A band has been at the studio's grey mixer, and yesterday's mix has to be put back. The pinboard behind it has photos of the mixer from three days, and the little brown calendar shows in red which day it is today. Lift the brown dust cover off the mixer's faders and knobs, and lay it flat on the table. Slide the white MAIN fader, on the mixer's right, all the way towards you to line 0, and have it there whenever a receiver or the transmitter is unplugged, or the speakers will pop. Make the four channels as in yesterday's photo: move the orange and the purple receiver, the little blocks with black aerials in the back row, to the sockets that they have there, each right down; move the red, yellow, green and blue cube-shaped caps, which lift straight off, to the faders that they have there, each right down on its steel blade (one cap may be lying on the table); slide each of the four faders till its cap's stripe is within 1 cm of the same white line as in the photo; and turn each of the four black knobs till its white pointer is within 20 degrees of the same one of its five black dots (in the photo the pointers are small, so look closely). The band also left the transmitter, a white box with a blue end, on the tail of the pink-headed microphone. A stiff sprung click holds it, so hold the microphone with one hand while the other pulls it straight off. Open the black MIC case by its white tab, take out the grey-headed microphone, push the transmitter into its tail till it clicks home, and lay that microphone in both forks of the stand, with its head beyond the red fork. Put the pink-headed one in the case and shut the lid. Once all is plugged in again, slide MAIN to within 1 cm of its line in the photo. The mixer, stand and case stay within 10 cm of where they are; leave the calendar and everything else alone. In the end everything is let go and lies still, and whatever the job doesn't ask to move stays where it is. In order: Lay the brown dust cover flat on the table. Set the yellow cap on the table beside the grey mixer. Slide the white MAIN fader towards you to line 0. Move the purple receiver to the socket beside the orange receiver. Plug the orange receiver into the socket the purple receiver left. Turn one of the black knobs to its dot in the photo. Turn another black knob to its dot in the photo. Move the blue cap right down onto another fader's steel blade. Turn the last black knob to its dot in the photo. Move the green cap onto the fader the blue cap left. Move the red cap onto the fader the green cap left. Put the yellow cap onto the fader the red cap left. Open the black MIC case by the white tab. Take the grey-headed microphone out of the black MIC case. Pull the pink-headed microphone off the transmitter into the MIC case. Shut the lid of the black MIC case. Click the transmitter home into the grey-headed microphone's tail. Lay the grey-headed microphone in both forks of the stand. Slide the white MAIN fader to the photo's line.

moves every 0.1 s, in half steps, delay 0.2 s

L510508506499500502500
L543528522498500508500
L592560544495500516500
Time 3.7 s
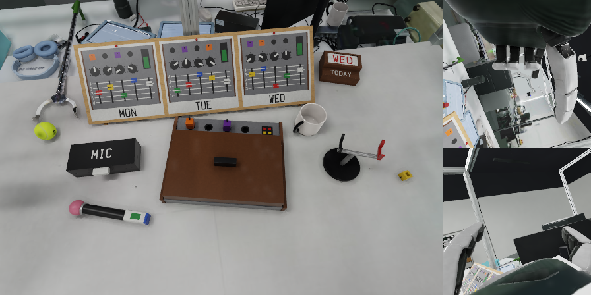C563 R674601424422462550540531586094 L349570378593506536464507593095

L646592559492500525500
L691622562489500535500
L732648551487502543500
L762666527484504551500
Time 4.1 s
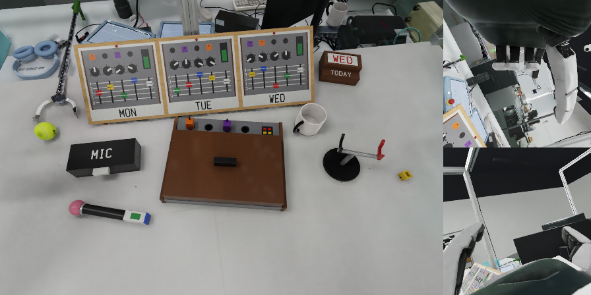C563 R674601424422462550540531586094 L366582386592518536462506592095

L681612508490504533500
L688614482490506538500
L709628455487508546500
L692612456488508541500
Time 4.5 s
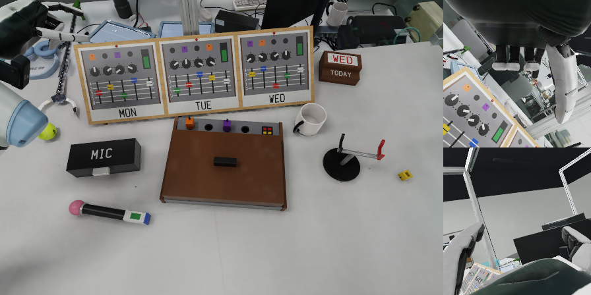C563 R674601424422462550540531586094 L405607390584544532463504593095

L684600431489510542500
L687600398490514550500
L671586405491514543500
L650566393492514542500
